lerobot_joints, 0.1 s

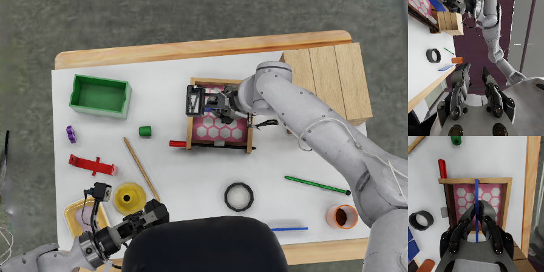R joints -29 -65 13 -63 -46 -40 39, 466 -58 81, 6 47 -88, 99 -13 0, 6. L joints 61 -28 2 -105 -25 -46 7, 225 77 218, 42 -91 0, 0 0 100, 25. Camera 186 -9 1345, 17 -1 -99, -8 -100 0
{"right_j1.pos": -28.8, "right_j2.pos": -64.8, "right_j3.pos": 12.5, "right_j4.pos": -62.9, "right_j5.pos": -45.7, "right_j6.pos": -39.7, "right_j7.pos": 38.6, "right_grip.pos": 5, "left_j1.pos": 60.9, "left_j2.pos": -28.0, "left_j3.pos": 1.6, "left_j4.pos": -104.9, "left_j5.pos": -25.2, "left_j6.pos": -46.2, "left_j7.pos": 7.3, "left_grip.pos": 20}

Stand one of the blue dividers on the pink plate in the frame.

{"right_j1.pos": -28.8, "right_j2.pos": -65.1, "right_j3.pos": 12.4, "right_j4.pos": -62.2, "right_j5.pos": -46.1, "right_j6.pos": -39.8, "right_j7.pos": 38.1, "right_grip.pos": 0, "left_j1.pos": 60.9, "left_j2.pos": -28.0, "left_j3.pos": 1.6, "left_j4.pos": -104.9, "left_j5.pos": -25.2, "left_j6.pos": -46.2, "left_j7.pos": 7.3, "left_grip.pos": 20}
